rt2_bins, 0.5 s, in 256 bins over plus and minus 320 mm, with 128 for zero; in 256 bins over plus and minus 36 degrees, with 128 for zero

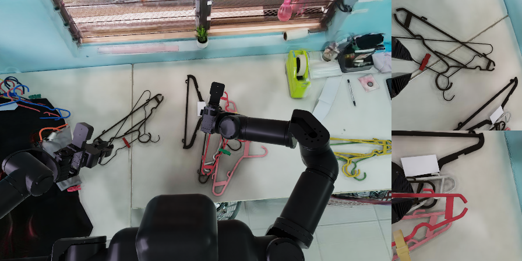R 561 -145 86, 53 -14 -84, -28 -96 -2, 7. L 414 276 151, 51 -35 -79, -55 -84 2, 17. Camera 25 -39 1162, 39 -2 -92, -7 -100 -1

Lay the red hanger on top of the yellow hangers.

0 120 82 127 132 128 87 255 114 85 118 136 153 132 206
